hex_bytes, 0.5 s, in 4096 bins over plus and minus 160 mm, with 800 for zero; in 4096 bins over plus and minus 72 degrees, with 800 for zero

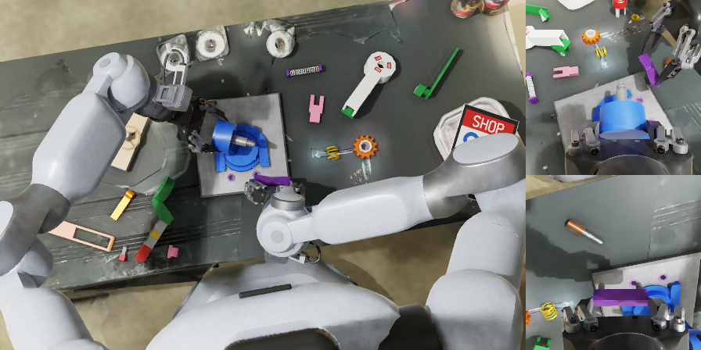R 19 1415 217, -8 91 41, -99 -10 4, 76. L -85 1378 307, 55 82 -15, -25 -1 -97, 64. Camera 1500, 0 99 16, 100 0 0

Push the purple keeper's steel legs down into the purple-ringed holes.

77E97D8EE8096727399BB7FB8037FC800800800C09
